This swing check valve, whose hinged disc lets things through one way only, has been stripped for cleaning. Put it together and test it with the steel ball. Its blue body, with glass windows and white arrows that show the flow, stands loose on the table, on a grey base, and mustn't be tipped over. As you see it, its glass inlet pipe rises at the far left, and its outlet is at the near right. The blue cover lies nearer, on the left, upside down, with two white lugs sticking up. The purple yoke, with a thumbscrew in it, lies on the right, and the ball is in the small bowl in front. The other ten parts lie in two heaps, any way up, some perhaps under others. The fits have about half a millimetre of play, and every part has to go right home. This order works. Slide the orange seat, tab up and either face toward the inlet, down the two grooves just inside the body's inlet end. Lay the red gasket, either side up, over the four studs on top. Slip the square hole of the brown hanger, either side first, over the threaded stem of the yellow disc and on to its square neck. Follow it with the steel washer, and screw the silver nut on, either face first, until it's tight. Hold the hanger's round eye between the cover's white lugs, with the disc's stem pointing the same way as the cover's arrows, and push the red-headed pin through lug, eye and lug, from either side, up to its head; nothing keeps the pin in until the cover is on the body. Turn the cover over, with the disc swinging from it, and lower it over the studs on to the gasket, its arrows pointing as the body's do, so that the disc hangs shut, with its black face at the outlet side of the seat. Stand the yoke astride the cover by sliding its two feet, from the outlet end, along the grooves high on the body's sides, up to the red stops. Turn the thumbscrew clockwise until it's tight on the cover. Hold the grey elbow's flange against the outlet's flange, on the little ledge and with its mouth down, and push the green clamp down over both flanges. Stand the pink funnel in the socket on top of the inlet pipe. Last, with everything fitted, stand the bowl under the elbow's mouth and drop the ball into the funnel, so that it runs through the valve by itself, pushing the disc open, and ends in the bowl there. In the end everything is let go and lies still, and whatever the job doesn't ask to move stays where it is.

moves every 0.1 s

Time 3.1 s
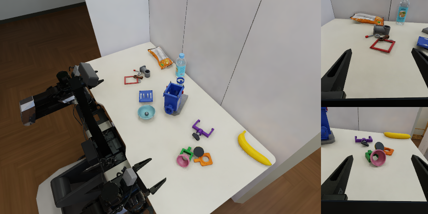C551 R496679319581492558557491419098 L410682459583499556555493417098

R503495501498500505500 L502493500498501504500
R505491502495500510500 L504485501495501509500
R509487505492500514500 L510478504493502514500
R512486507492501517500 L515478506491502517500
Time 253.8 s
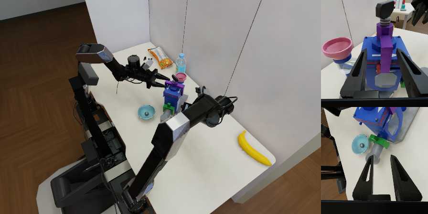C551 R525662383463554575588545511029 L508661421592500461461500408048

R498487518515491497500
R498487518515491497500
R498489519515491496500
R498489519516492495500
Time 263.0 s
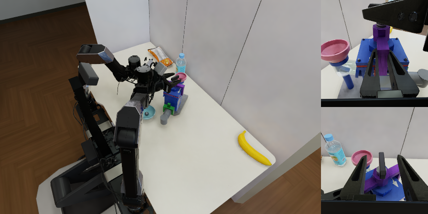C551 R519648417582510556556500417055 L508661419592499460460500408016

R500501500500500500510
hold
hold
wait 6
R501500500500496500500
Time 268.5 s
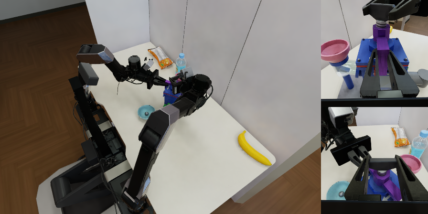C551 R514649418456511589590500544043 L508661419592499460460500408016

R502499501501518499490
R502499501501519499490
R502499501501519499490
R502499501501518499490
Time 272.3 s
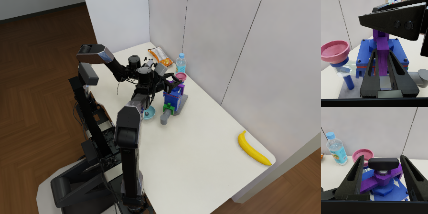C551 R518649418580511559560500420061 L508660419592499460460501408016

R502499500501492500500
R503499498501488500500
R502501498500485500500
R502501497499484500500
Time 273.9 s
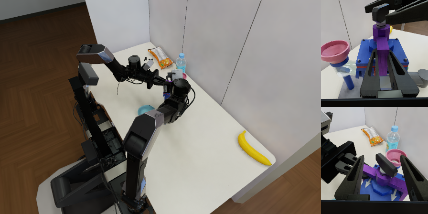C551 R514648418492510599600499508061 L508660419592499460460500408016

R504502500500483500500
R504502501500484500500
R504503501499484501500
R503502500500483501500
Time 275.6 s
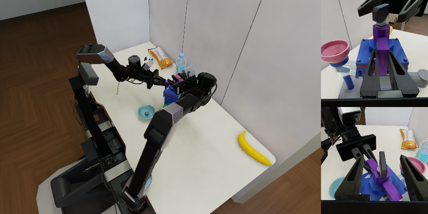C551 R514649418442510581581499558054 L508660419592499460460500408016

R501500500500500500460
R500500500500500500460
R500500500500500500472
R500500500500500500487
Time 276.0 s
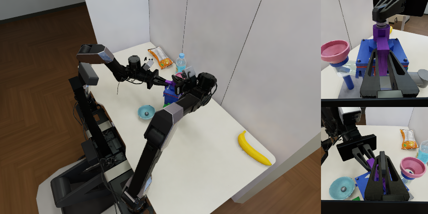C551 R514649417442510581581499558008 L508660419592499460460500408016

R500500500500500500493
R500500500500500500493
R500500500500500500493
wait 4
R499500501500504500493
R498499502500507499493
R500501503499513499493
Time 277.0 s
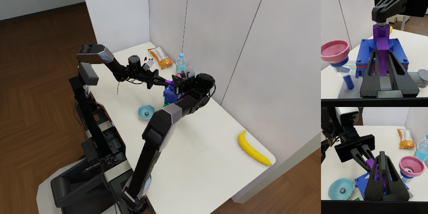C551 R514649418445510583584499555008 L508660419592499460460500408016

R501501503500516500493
R502501502500518499493
R502500502500519499493
R502499502500519499493
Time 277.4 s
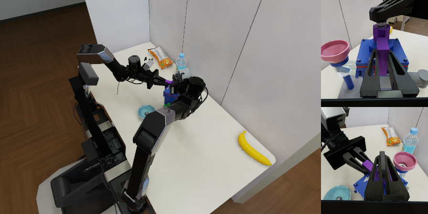C551 R515649418466510593594500534008 L508660419592499460460500408016

R502499501500519499493
R502499501500518499493
R502499501501518499493
R502499501501519499493
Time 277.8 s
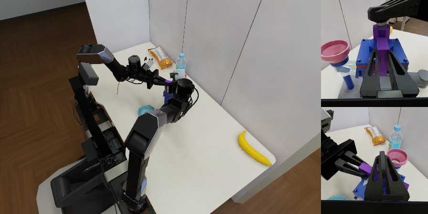C551 R515649418493510599600500507008 L508660419592499460460500408016

R502499501500519499493
R502499501500516500492
R502499500500515500492
R502499500501512499491 L500500497
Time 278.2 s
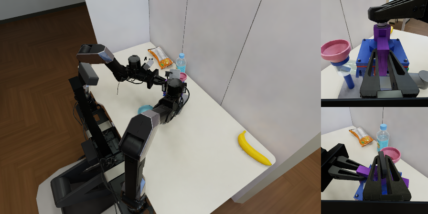C551 R516649419513511599599500487011 L508660420592499460460500408016

R501499500501509499490 L500500497
R501498500500506500489 L500500498
R501499500500503500489 L500500497
L500500497
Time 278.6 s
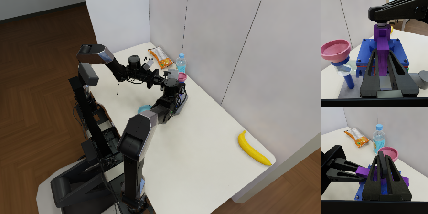C551 R516649418519510598598499481012 L508660420592499461461500408016

L500500497
L500500497
L500500497
L500501497
L500501497
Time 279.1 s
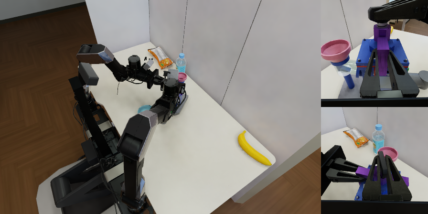C551 R516649418519510598598499481012 L508660420592499461461500408016

L500501497
L500500497
L500500497
L500501497
L500501497
R501499500500500500518 L500501497500500500518
R500499500500500500518 L500500497500500500518
R498499500500499500514 L499500496500501500514
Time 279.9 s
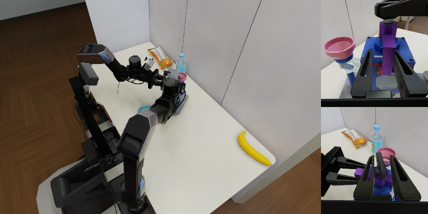C551 R517649418521510597598499479027 L509661421593500464464499407031

R497500501 L497496491500504499500
R498501501 L497494492500504498500
L497495494
L498496496
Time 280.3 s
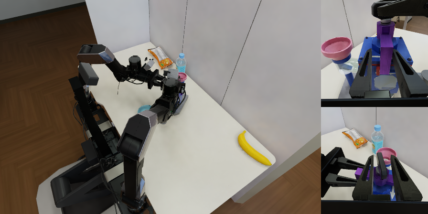C551 R517649419521510597598499479029 L509662421593500462462500407033

L499497497
L499498498
L499499498
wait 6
R500500500500500500470 L500500500500500501466
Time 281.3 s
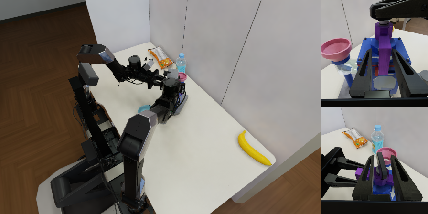C551 R517649419521510597598499479029 L509661420592499461461500408033

R500500500500500500470 L500500500500500501466
R500500499500500500485 L500500501500499500482
R501500499500500500488 L500500501500499500485
R501500500500500500488 L501499501500499500484
R500500500500500500488 L501500501500499500484
hold
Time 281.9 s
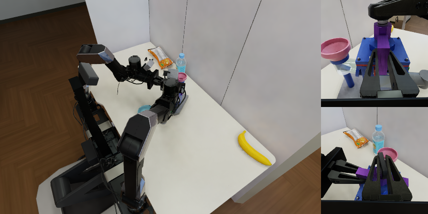C551 R516649419520510598598499480012 L509661420592500461461500408016

hold
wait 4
R500500501500504500490
R501500501500507500490
R502500501500509500490
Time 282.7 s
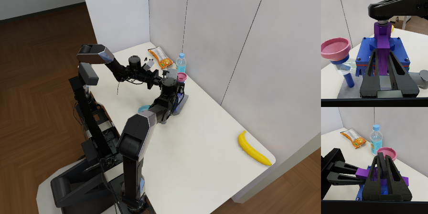C551 R516649419525510596597499475012 L509661420592500461461500408016

R501500501500508500490
R501501501500505500490
hold
hold
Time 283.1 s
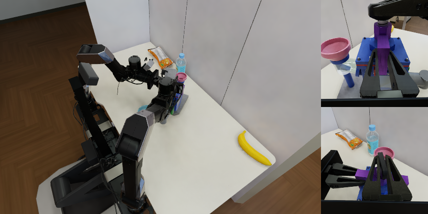C551 R517649419530511595595499470012 L509661420592500461461500408016

hold
R501500501501501500518 L500500500500500500518
R501501501501501500518 L500500500500500500518
R499501501500499500513 L499499499500501500514
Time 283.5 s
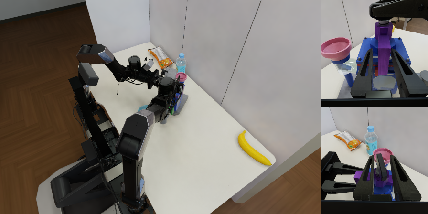C551 R517648419532509594595499468028 L509661420593500462462500407032

L499500498
hold
hold
hold
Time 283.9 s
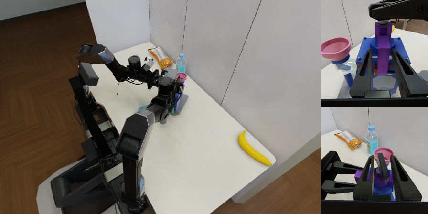C551 R517649419531510595595499469029 L509661420592500462462500408033

hold
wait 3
R498499489 L489499505
R496498478 L478499511
R495496470499501500500 L471499514501499500500
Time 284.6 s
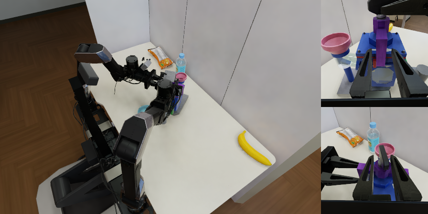C551 R515649414530511595595500470029 L504662421592501461461499408033

R496495468499502500500 L470498514501499501500
R506501467496505502500 L476503506502500506500
R516507467492508504500 L483507500504500510500
R517507473493508504500 L488507497504500509500
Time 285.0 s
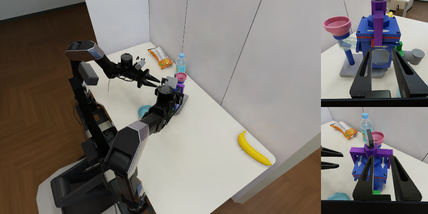C551 R518651402535520592593501464029 L495666424591513461461499408033

R518507474492508504500 L492508495504501510500
R521510473490509505500 L494511492505501512500
R519506477493508504500 L495508493504501509500
R518506476493508504500 L494507492504502509500
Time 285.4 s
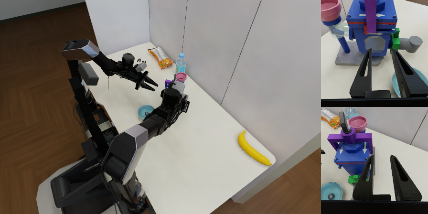C551 R524655394542532585590502455029 L493671422588527461460498408033

R519511472491510505500 L494511492506502512500
R517508476493509504500 L496508492505501510500
R514508476493508505500 L495508492505502510500
R515511471492509506500 L493512491506503512500
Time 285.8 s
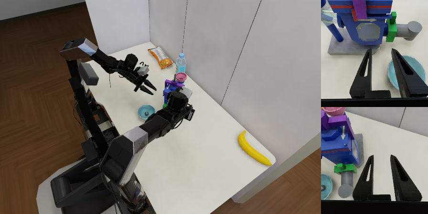C551 R530661383548547574583503444029 L490676419580546462458498409033

R513508475493508504500 L495509492505502510500
R511509473493508505500 L494509492505502510500
R510512469492509506500 L493512491507503512500
R509510473493508505500 L494510492506503510500
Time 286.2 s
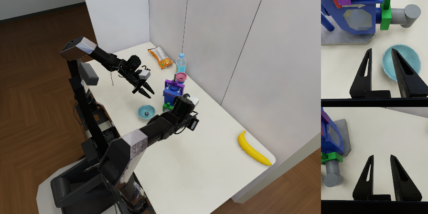C551 R534666372551559563576502435029 L487680416571561464455499410033

R507509473493507506500 L494509492506503510500
R506512469492509507500 L491511492507504512500
R506510473493508505500 L493509492506504510500
R503510472494507506500 L493509493506504510500
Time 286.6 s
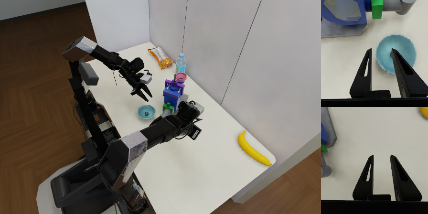C551 R536670362551568552570502429029 L485683414561572466452500412033

R502513468493509507500 L491511492507504512500
R502511471493508506500 L492509493506503510500
R500511473493507506500 L492510492507504510500
R499511473494507506500 L492511493507505510500
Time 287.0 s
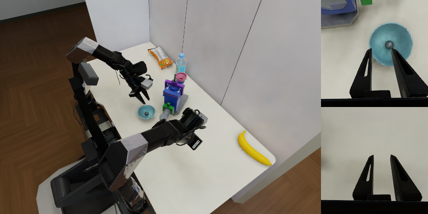C551 R536676350548579539561501421029 L480686411547584471447500415033

R498510475495507506500 L493510493506505509500
R498508479495506505500 L494512494506504510500
R497507483496504504500 L495513493506504509500
R498506486497503503500 L496513493506504508500
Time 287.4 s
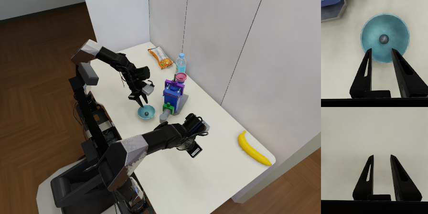C551 R535679343545584531556500417029 L478690409534591476442500418033

R499503491498503502500 L497509495504503505500
R500501496 L500508496502502503500
L500508497502501502500
L500509498502501502500
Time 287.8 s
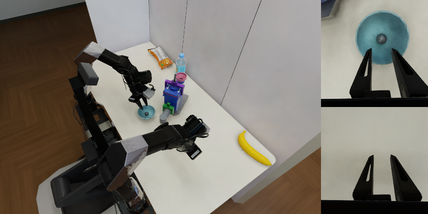C551 R534680341544585529555500417029 L477693407530593478440500420033

L500509497502501502500
L501509497502501502500
L500509497501502502500
L500506498
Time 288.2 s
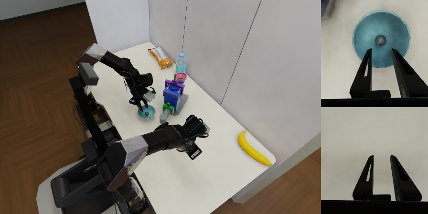C551 R534680341544585529555500416029 L478696407528594479439500421033

L500503499
hold
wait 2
L502508498
L503513497
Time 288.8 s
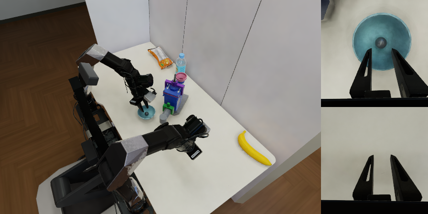C551 R534680341544585528555500416029 L478697406529593478439501421033

L502515498501499502500
L502513498
L503510498
L502509498
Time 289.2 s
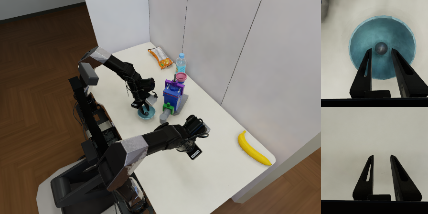C551 R534680341544585528555500416029 L479701405527594479439500421033

L501506499
L501506499
L501507499
L501508499
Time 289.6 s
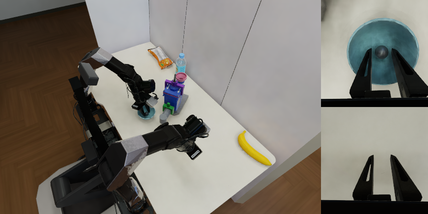C551 R534680341544585528555500416029 L480704404527594479439500421033

L501506499
L500503500
hold
hold
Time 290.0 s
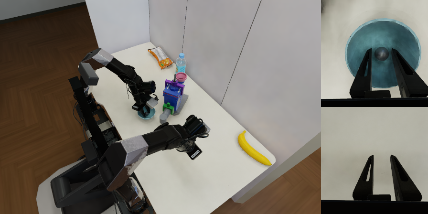C551 R534680341544585528555500416029 L480705404527594479439500421033

hold
hold
L500500500500500500467
L500500500500500500467
L500500500500500500479
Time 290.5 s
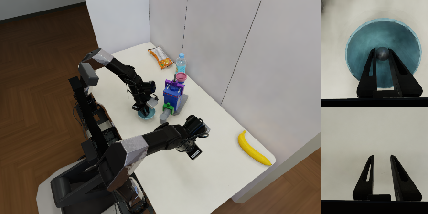C551 R534680341544585528555500416029 L480705404527594479439500421021

L500500500500500499479
L500499500500500499479
hold
hold
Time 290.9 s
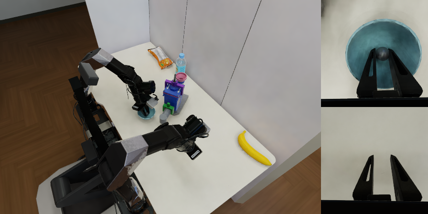C551 R534680341544585528555500416029 L480705404528594479439500421021

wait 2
R492494507502501503500 L501486501
R485488515504503505500 L502473503499500499490
R482489525505503507500 L505463504497500496490
R481495531506504509500 L505459505496499494490
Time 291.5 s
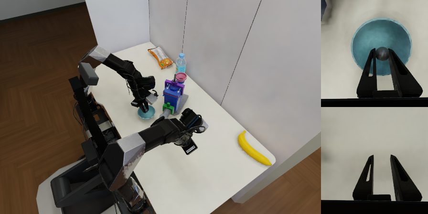C551 R530676345540586531548508413029 L480698405527594479439500421021

R484500529505503509500 L505462506497499494490
R482502529503503509500 L504462507497499494490
R480502531503505509500 L504461508496499493490
R480503530503504509500 L505462509496499493490
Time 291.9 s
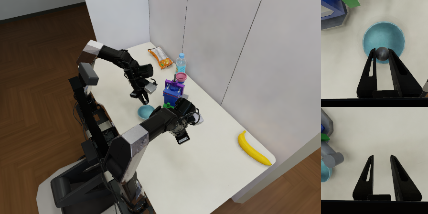C551 R522677358530589534537521410029 L481682407534591475440500420021

R478505529502504509500 L506462510496498492490
R476506529502505509500 L507462511496498491490
R476506528501504509500 L506463511496499491490
R474506526500505508500 L509464512495499490490
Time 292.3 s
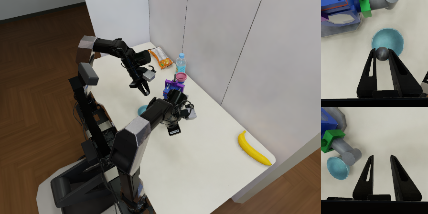C551 R515678367523591534526528408029 L483671411542586472442502419021

R472507527500506508500 L512464514495498489490
R472508525500504508500 L513466515496498489490
R472509523499504508500 L517469515496498488490
R470509522499505508500 L522472516496498487490
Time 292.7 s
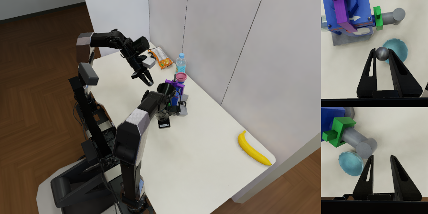C551 R504681376516593532512531406029 L487658415554578468444504417021

R469509522499505507500 L523475516497498487490
R468510520498505506500 L527479517497498487490
R467512518497505506500 L531484518498499488490
R469512517497504506500 L531488518498499489490
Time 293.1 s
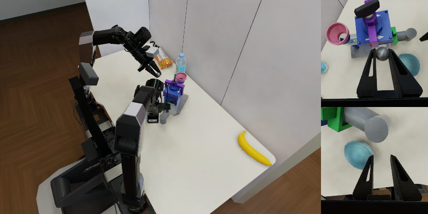C551 R492684384509595530499530405029 L497649421567566466447511416021

R470513516498504505500 L533494518498498489490
R471514515498505505500 L534499519499498489490
R473514513498503504500 L531502518499499491490
R480514510499501503500 L531508518500499493490
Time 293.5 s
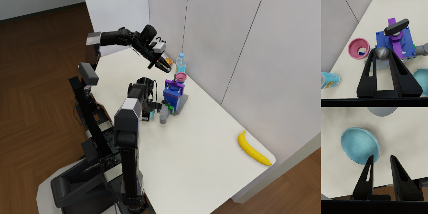C551 R482689389505596526489527404029 L509647427577554466450516415021

R486515508499501502500 L533511519500499492490
R489514505 L531513517500499492490
R493510502 L524517515500499495490
R496504500 L518517511500500496490
